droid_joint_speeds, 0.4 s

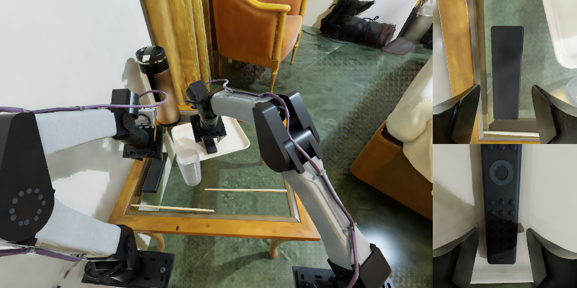R joints 41 143 123 -42 9 18, 437 106 25, 45 17 -88, 35 -94 0, 60. L joints 6 81 46 -26 2 4, 304 281 76, 50 2 -86, 4 -100 0, 65. Camera -88 -2 567, 68 11 -73, 10 -99 -5

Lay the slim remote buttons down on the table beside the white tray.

[0.00, 0.01, 0.02, -0.01, 0.01, -0.01, 0.74, 0.00, 0.00, 0.00, 0.00, 0.00, 0.00, 0.24]
